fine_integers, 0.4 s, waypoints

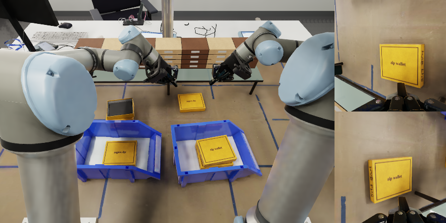R 656 -208 149, -3 58 -82, -5 81 58, 0. L 647 -38 148, 4 -58 -82, -5 81 -58, 0. Camera 0 0 759, 62 0 -78, 0 -100 0
65619,-20830,14895,966,-29765,-9469,0,64721,-3795,14786,-919,29734,-9476,0

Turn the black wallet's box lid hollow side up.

65839,-20952,6416,1358,-30252,-7549,2,64542,-4012,6372,-1314,30233,-7554,1
